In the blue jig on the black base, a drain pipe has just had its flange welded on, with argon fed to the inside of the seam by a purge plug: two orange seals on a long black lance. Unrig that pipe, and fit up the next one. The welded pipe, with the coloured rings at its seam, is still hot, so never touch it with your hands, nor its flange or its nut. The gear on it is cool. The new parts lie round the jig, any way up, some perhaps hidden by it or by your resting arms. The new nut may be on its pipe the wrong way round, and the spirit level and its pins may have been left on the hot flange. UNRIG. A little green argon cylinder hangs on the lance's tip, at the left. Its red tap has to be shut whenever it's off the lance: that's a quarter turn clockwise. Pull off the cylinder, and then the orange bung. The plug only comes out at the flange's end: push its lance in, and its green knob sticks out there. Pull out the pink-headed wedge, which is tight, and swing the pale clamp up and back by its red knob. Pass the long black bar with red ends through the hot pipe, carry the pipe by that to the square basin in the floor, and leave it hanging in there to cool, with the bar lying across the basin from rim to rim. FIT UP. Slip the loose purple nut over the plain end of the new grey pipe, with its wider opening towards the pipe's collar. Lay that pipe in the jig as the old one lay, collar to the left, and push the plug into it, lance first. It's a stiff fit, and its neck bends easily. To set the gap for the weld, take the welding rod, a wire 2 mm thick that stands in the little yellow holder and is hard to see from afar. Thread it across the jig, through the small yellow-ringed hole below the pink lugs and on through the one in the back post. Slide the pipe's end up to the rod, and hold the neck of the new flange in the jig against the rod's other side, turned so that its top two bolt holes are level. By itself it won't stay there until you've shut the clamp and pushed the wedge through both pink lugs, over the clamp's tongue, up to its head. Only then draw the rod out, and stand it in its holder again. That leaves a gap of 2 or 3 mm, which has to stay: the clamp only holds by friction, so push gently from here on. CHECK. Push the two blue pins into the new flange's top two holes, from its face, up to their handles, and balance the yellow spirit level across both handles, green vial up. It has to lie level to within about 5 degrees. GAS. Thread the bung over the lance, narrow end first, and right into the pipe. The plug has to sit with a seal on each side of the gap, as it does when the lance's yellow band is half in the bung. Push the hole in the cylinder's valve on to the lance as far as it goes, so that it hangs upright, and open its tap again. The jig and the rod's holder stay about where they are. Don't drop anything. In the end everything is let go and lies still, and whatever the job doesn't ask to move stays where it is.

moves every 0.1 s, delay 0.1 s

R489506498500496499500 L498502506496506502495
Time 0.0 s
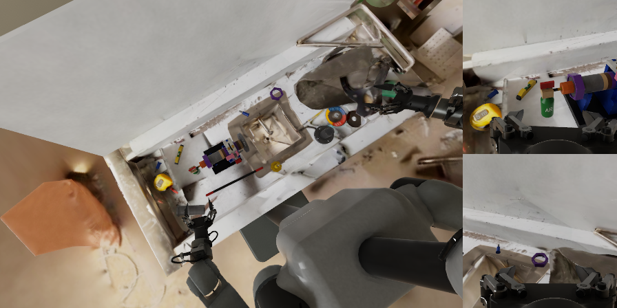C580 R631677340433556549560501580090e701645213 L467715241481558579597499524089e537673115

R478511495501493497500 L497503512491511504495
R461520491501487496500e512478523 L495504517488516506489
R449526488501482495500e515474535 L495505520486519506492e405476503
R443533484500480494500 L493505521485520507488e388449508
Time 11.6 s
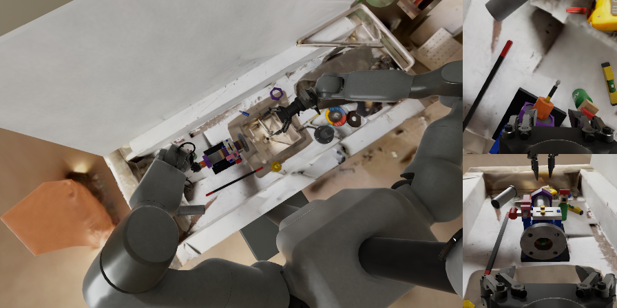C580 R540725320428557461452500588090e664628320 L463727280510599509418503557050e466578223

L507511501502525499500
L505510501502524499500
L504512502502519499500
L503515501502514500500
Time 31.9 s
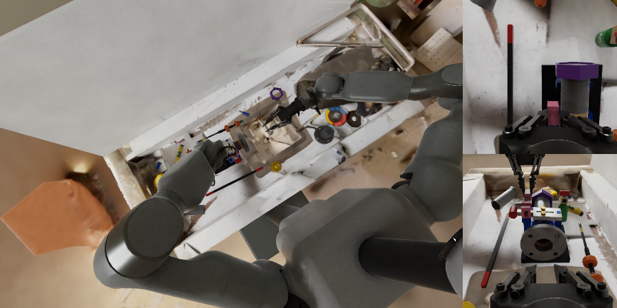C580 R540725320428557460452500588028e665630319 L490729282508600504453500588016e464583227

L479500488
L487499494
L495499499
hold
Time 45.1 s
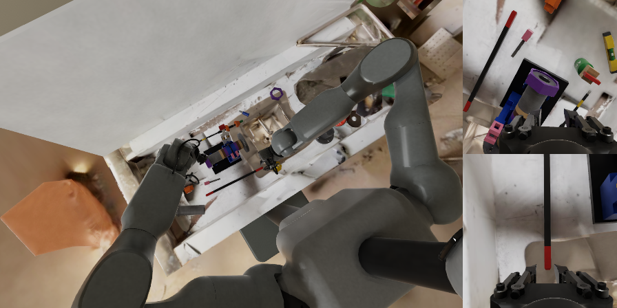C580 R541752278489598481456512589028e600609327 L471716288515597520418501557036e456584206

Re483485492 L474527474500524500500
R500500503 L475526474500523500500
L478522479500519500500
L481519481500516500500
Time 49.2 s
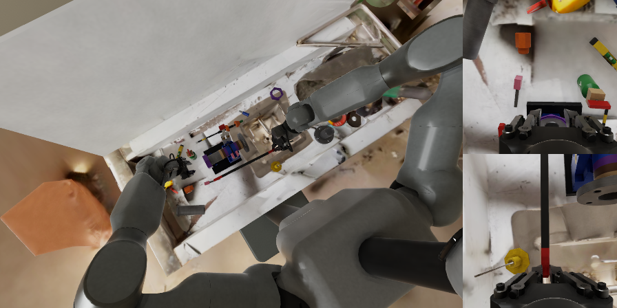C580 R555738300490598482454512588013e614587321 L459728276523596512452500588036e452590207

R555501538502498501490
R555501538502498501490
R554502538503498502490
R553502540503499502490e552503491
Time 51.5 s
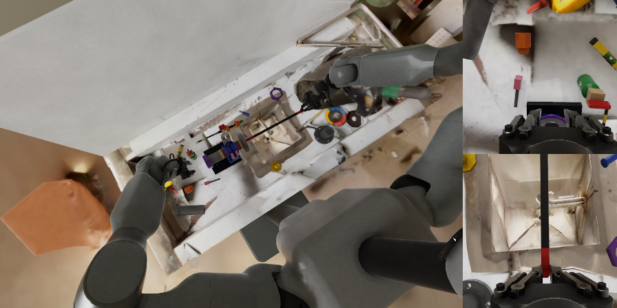C580 R590739348485598492452500588013e649593320 L459728276523596512452500588036e452590207

R466500479
R460500474
R459500474
R458501473e479507509
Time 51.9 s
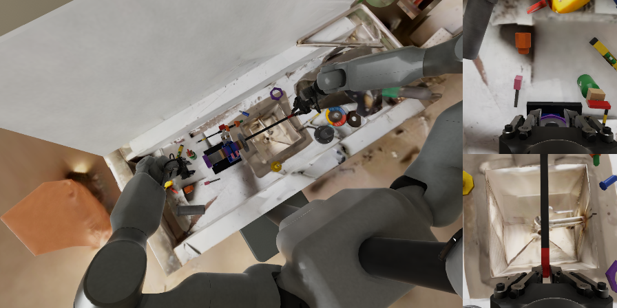C580 R576739341484598492453499588013e642593322 L459728276523596512452500588036e452590207

R458501473e477509508
R457501472
R458501473
R460501474
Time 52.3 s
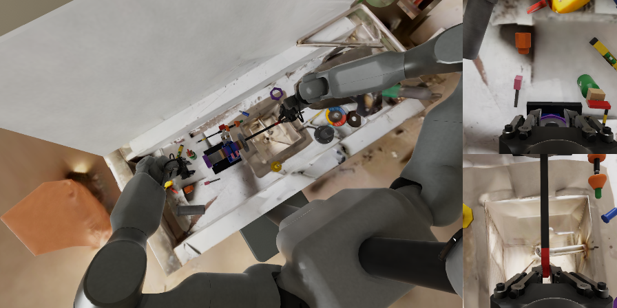C580 R559739332484598492453500588013e632596325 L459728276523596512452500588036e452590207

R461501474
R469501480
R477500486e471494498
R484500491e474491496
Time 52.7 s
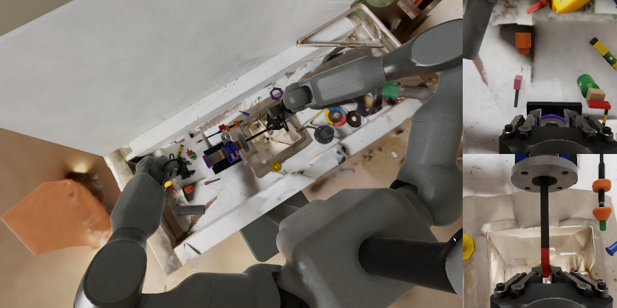C580 R546739323484598491452500588013e621597326 L459728276523596512452500588036e452590207

R487500494
R486500494
R484500492
R478500488e472494494
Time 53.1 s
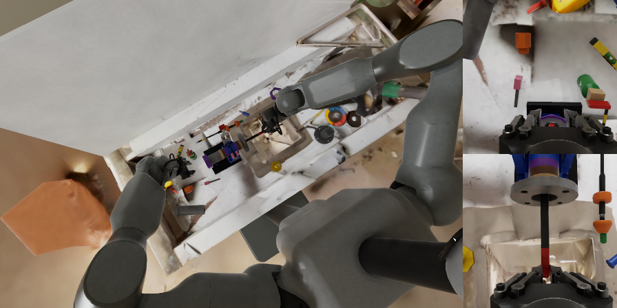C580 R540739320485598492452500588013e613595325 L459728276523596512452500588036e452590207

R473500485e466493492
R474500486
R475500487
R485501491
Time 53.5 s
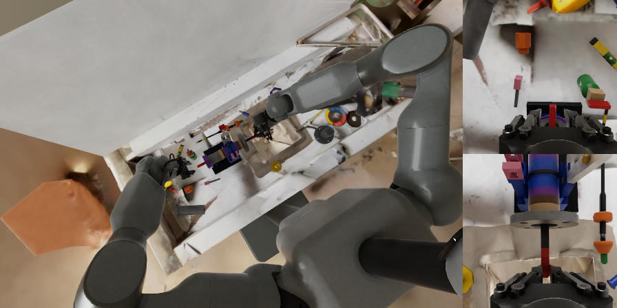C580 R530739315485598492452500588013e603594323 L459728276523596512452500588036e452590207

R494500496
hold
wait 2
L504509502499500502500
L508518503498500504500
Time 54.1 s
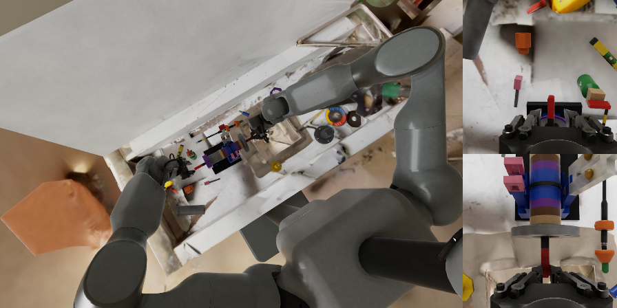C580 R528739313485598491452500588013e600595323 L459729276522597512452500587036e452590207

L513522503498500504500
L512522503498500503500
L509516502
L505510502
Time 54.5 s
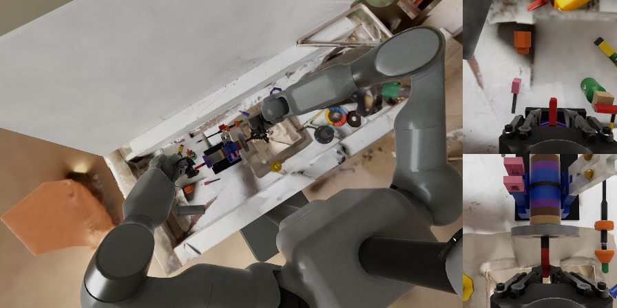C580 R527739313485598491452500588013e600595323 L462737276518598509451500587036e453593214

L500504503500500501464
L500502503500500501464
L500500503501500500476
L500500502500500499489
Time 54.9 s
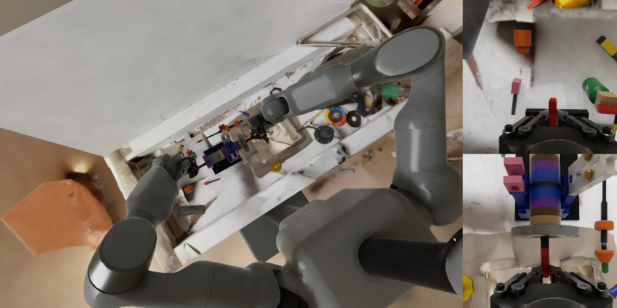C580 R527739313485598491452500588013e600595323 L463739277517598509452500587012e453594216

L500500502500500500489
L500500502501500500489
hold
hold
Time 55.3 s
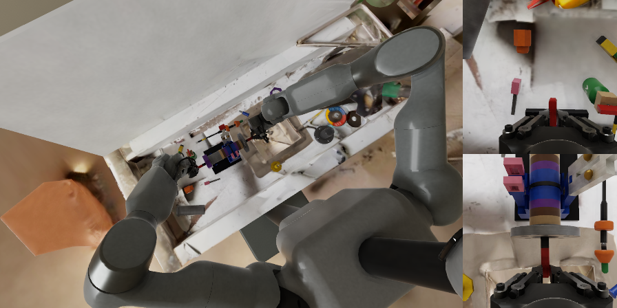C580 R527739313485598492452500588013e600595323 L463739277517598509451500587012e453594215

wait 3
R500497500 L501496501
R500493500 L501492501
R500490500 L501490500
R501490499e498487493 L501490499
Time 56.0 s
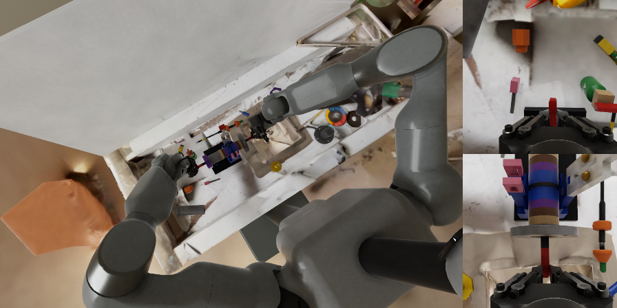C580 R527737314485598492452500588013e601593322 L463737277517598510452499587012e453593214

R500485499e498482491 L501485499
R499479500 L500480499
R498471501 L499473501
R499467501 L500468500
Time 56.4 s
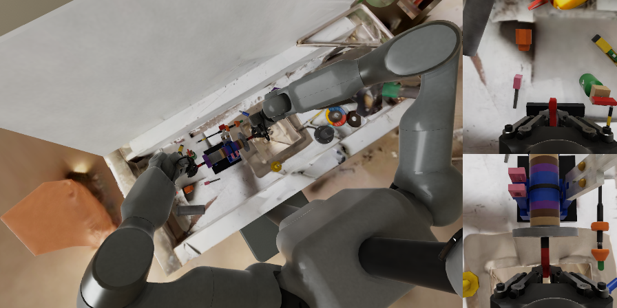C580 R528731313485598491452501588012e601587319 L463731277517598510452500588012e454589211

R498465501 L500466501
R498464501e508473485 L500466501
R499465502e507472483 L500468501
R499466503 L501469501
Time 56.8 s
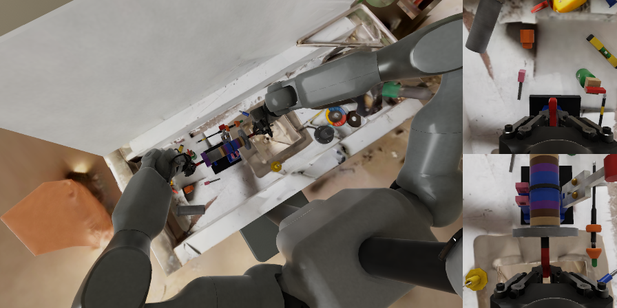C580 R528718313485598491452501588012e605579315 L463717277517598510452500588012e457581206

R508475505 L510478503
R517483508 L519486506
R529490512e522486492 L531491510500500500490
R535492516500499500490e525486491 L537493513500499500490
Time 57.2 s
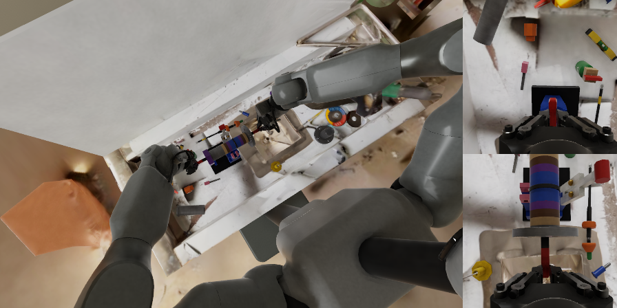C580 R532710315485599491451500587012e610572311 L467710278517598509451500587012e459577204

R539493517 L542494514
R539494516 L542495514
R539494515 L542495513500500499490
R539493516500500501490 L542495513e505499514
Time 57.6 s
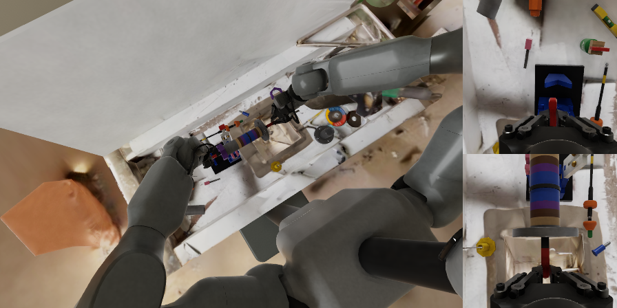C580 R548708322486599491450501587012e622568308 L484708284517598510449500586012e463574210

R538493516 L541495513500500500490
R538493516500500500490 L541496513500500500490
R538496516 L541499512
R538499516500500500490 L541501513500499499490
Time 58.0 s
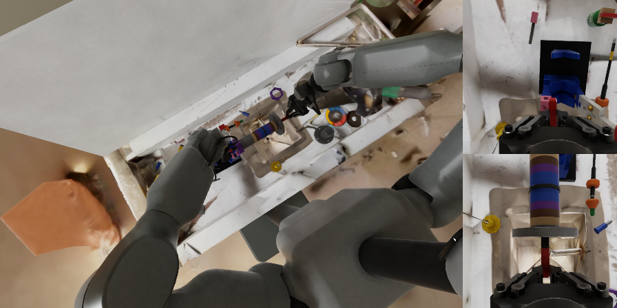C580 R562706327486599491449501586012e633567306 L498706289517598510448500586012e465574215

R537507514 L540509512
R535514514500500501490e530513502 L538515511
R531523511e526519508 L534523509
R527528510499500501490 L529528508500500500490
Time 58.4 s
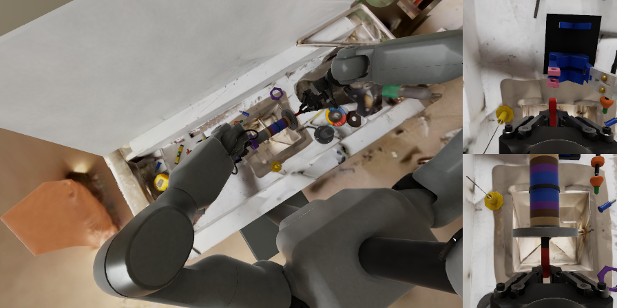C580 R577708334487599492447500585012e644569305 L514709294518598511447500585012e469576226

R521533508 L524534507
R518537507 L520536506
R517539505e510529517 L518538505
R517539506e512532517 L519538505500499499490
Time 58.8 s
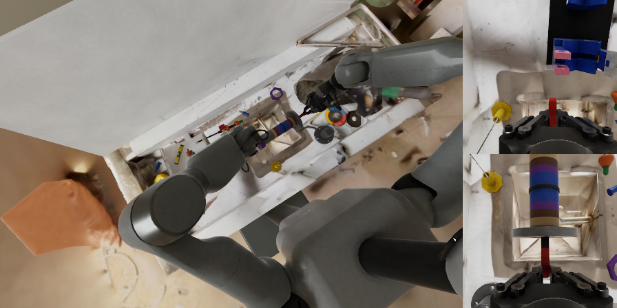C580 R588723337486599491447500585012e648577311 L525724297517598511447500585012e471587240

R516540506500500500490 L518538505
R516540506 L517538505
R515535505 L516534505e498539516
R513531504e506525510 L514529504e496538511
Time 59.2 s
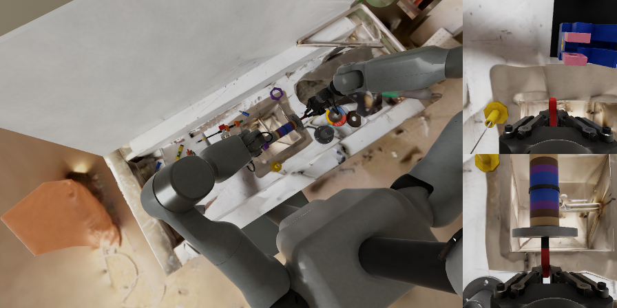C580 R594738340487599492446500584012e650588316 L532740300518598512447499585012e473599250

R507518503e507517505 L509516503
R502507501 L503505502
R499500503 L501499502
R499499502 L501499502
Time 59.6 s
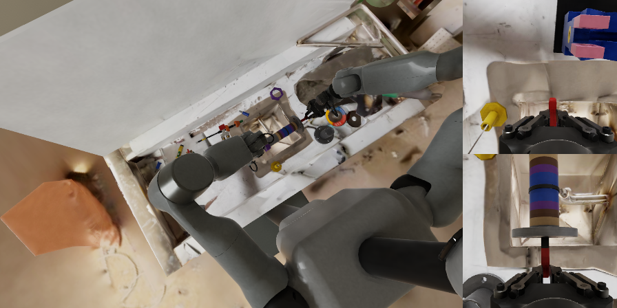C580 R597744340487599491446501584012e651593319 L534746300518598511446500584012e473607252

R500500502 L501499501
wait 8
R499505501 L500506500
R498512501 L500512500
R499519499 L500520499
R499522498 L500524498e496525502
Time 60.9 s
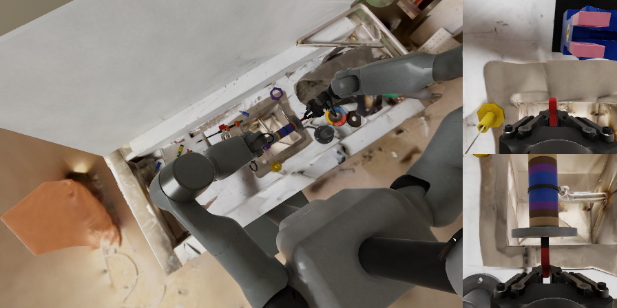C580 R596746341486599492447500585012e651595320 L534747301518598512446500584012e473609253

R500524498 L500525498e495528501
R499525498 L501525498
R500525498 L500525499
R500525497 L500526499
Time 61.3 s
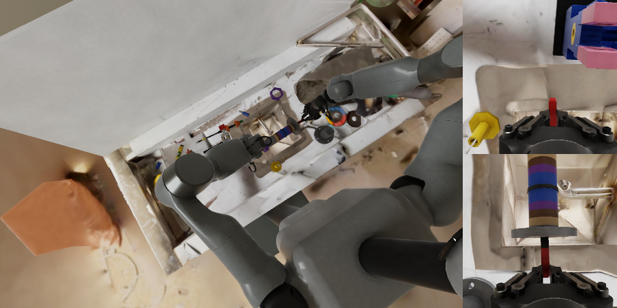C580 R596757342486599492447500585012e647601323 L534758301518598512446500584012e472619254

R500521497 L500521498e497523499
R500516497e498515504 L499516498e495520497
R499510498e500510502 L500510499
R500507498 L500507500
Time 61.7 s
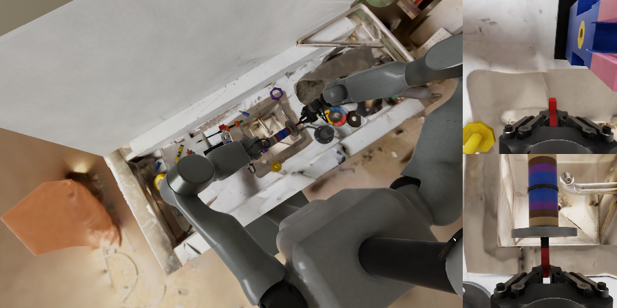C580 R596764341487599492446500584012e644607326 L534765300518598512447500584012e472626254

R500503498499499500514 L500505499500499500514
R499500498 L500504499
R499498498500500500513 L499503498499500500513
R500498497500500500505 L498500499499500500505
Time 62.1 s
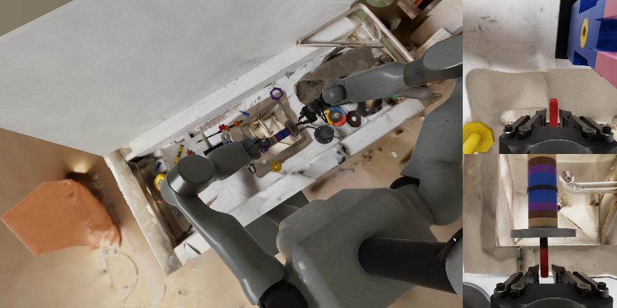C580 R596765342486599492446500584023e645608326 L535766300518598512446500584023e471628254

R500499495 L498500499e497503497
R502501495 L498501499e497504497
R502501495 L500502498
R502501495 L500502497
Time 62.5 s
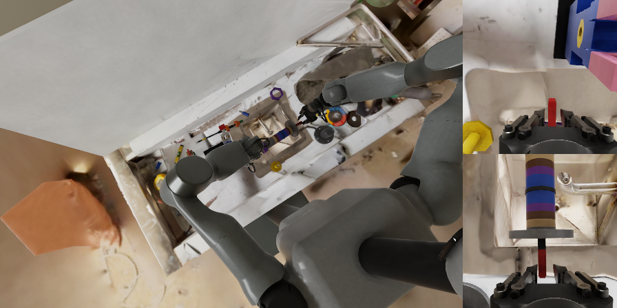C580 R596764342486599492447499584026e645608326 L535765301518598511446500584025e471628253

R502501495 L499502498
R502501495 L499502498
R502501495 L499502498
R501501497 L499502498
R501501498 L499502498
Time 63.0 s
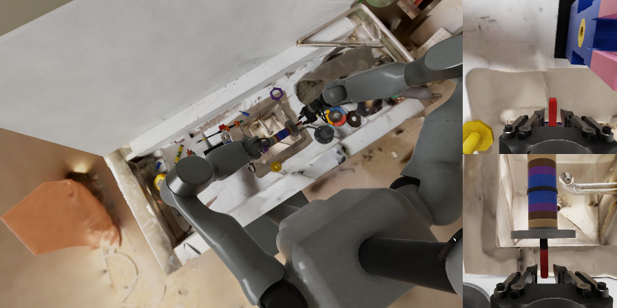C580 R596764342486599492446499584026e645607326 L535765301518598511446500584025e471628253

L499501498
L499501499
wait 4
R502488500 L497488498
R503476501 L495476496
R501465507501502500500 L493455497501500500506
R501460509501504501500 L495442496501500500506
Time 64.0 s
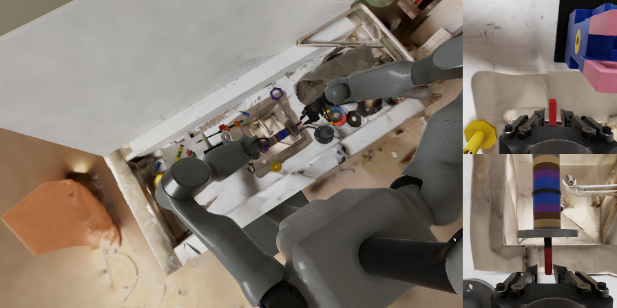C580 R598759341487599491446501584026e648604324 L533759299518598511445501584026e469623251

R495469512502510503509 L499433499501501500518
R491479514503516504509 L502431500500501499515
R488486513503521505517e529507489 L501432501501500499520e506439482
R485487514504524506512e532512489 L499434500502499500513e512436481
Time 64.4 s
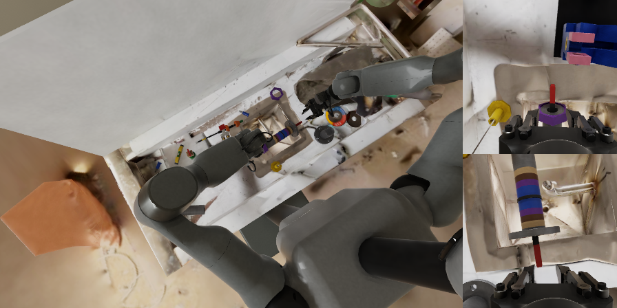C580 R597749344484599495458498591033e654599320 L531737298518598510446501584042e465607244

R482488514504525507518 L492450493502494501515
R483488513504524507512 L487464487501488501509
R484488513504524507517 L483481479502482500511e496474471
R484489512503525507512 L480491477503478499508e498475472
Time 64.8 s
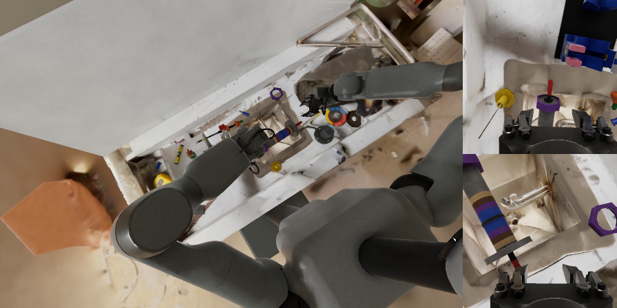C580 R591744351476597510497489599055e665604316 L528715296516597515434500575061e465588233

R484491512503525506512e503506500 L473506469501475500508
R485492512503524506507e496502503 L473512470502474500500
R485495511504523505509 L476515467502475500500e487504479
R485497512504524505507 L477516467501475499500e488506482
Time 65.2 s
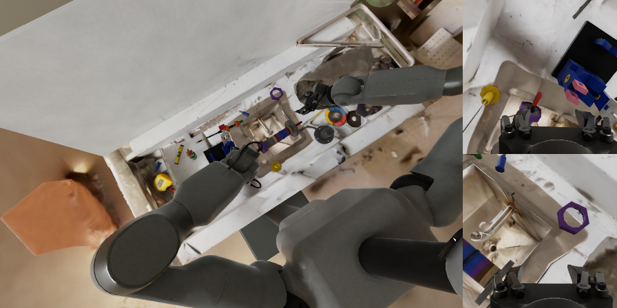C580 R585741358474593525535485592070e667607315 L517717286509597524411497546070e461584222

R485501509503523505509 L475516468501475499500
R485503510503523505506e479506514 L474516469502474500500
R484506510503523505509e474508516 L476517468501474499500
R484508510503523505506 L477517468501474499500
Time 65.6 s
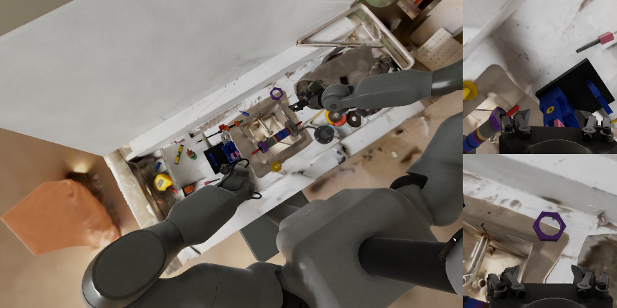C580 R580741363479590539567485572080e662611319 L505723275499595530400497509070e455589214

R485512511503523505508 L476517469502474499500
R485514511503523504506 L477517468502474499500
R484516512503523504500 L476517468501474499500
R483516512503523505500 L476516469501474499500
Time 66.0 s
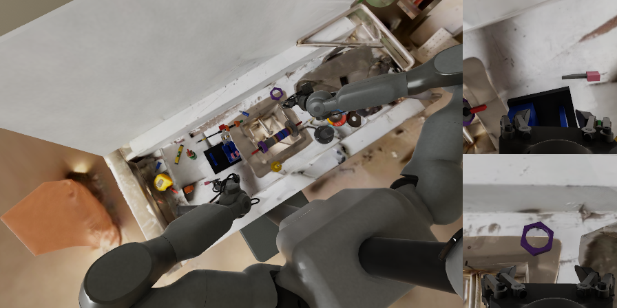C580 R575744369488586550590488542088e650617326 L494729264488594531405498470070e449598206

R484517511503523505500 L475516469502473499500
R483517511503523505500 L475517469502474499500
R482517511503523505500 L475517468501474499500
R482516512503523505500 L474517470501473499500
